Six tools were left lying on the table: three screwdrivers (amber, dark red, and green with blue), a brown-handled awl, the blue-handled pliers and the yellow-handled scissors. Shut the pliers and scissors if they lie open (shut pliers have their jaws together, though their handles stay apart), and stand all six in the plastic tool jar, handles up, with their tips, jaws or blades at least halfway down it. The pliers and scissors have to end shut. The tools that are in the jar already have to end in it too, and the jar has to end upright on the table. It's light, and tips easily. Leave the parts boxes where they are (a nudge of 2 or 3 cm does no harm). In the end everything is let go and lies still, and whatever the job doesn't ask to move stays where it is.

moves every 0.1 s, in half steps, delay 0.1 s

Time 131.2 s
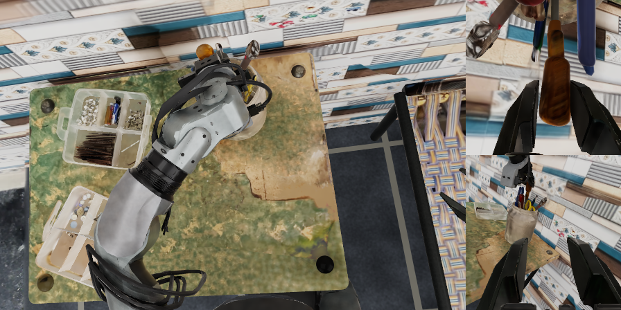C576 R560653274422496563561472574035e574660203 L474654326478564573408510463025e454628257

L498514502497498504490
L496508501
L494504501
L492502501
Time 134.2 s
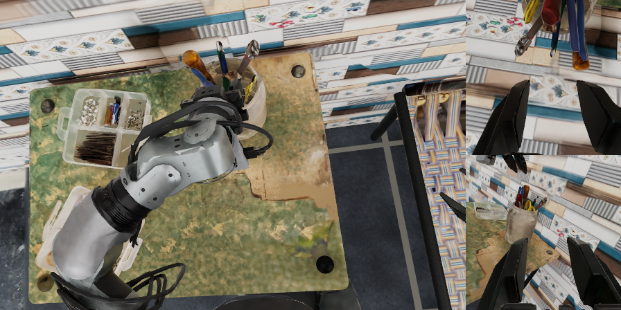C576 R560653274422496563561472574035e574660203 L480644309498569573402513485042e443624251

L512500471495510495500e488484486
L509502477494508497500
L509506481494508497500
L508502483496506497500
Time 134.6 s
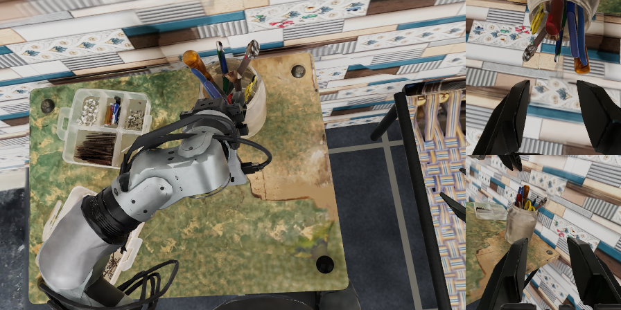C576 R560653274422496563561472574035e574660203 L481644304503570571401514490042e441622249

L506500485496506497500
L508498485497506495500
L506496487497506495500
L508496489e497488492
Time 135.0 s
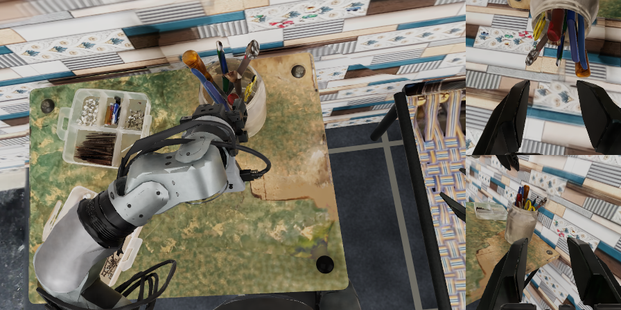C576 R560653274422496563561472574035e574660203 L482644302506572570401515493042e440621248

L505498493e499488494
L505504497
L502508498
L504504499
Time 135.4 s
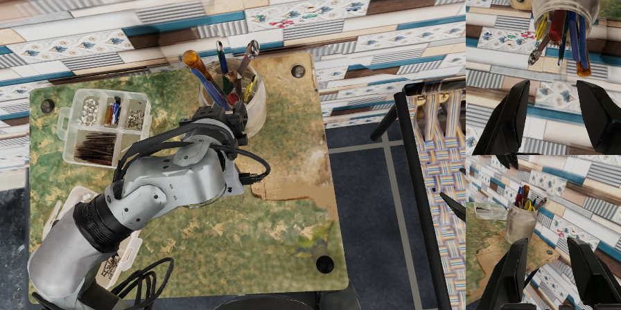C576 R560653274422496563561472574035e574660203 L482643301507572570401515494042e439620247

L504502499
hold
hold
hold
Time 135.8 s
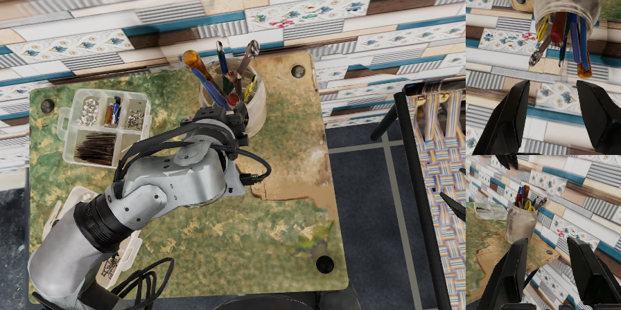C576 R560653274422496563561472574035e574660203 L482644301507572569401516494042e439620247

hold
hold
hold
hold
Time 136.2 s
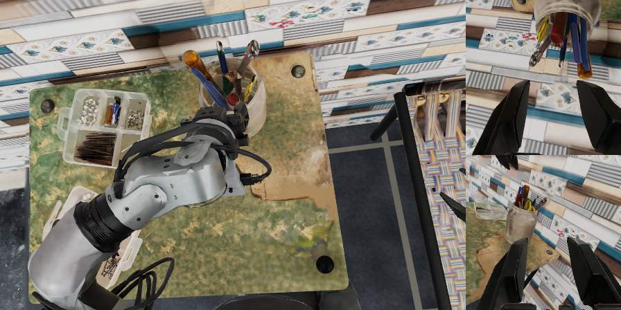C576 R560653274422496563561472574035e574660203 L482644301508572569401516494042e439620247

hold
hold
hold
hold
